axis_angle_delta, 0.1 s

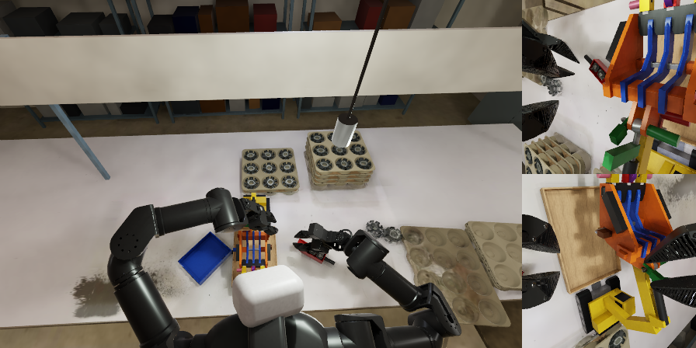R 416 -156 237, 39 60 -70, 92 -34 22, 24. L 440 -65 331, 17 -54 -82, 98 14 12, 30. Camera -57 16 1258, 64 -3 -77, -5 -100 0

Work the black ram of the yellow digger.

right position: 0.0 0.0 0.0; rotation: 0.11 0.08 -0.99 0.1; gripper: 2.4
left position: 1.7 2.7 0.1; rotation: 0.80 -0.29 -0.53 7.5
